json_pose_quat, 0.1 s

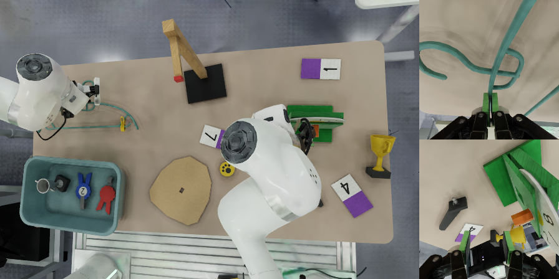R 475 -318 135, -3 -41 -91, 86 -47 19, 50. L 633 435 47, -7 43 -90, -97 -22 -3, 5. Camera 467 -210 860, 5 19 -98, 1 -98 -19
{"right": {"position": [0.475, -0.318, 0.135], "rotation": [0.174, 0.851, 0.483, -0.114], "gripper": 0.050}, "left": {"position": [0.633, 0.435, 0.047], "rotation": [0.151, -0.764, 0.606, 0.162], "gripper": 0.005}}

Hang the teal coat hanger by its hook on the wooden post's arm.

{"right": {"position": [0.452, -0.327, 0.120], "rotation": [0.140, 0.885, 0.437, -0.079]}, "left": {"position": [0.627, 0.432, 0.071], "rotation": [0.163, -0.767, 0.600, 0.158], "gripper": 0.000}}
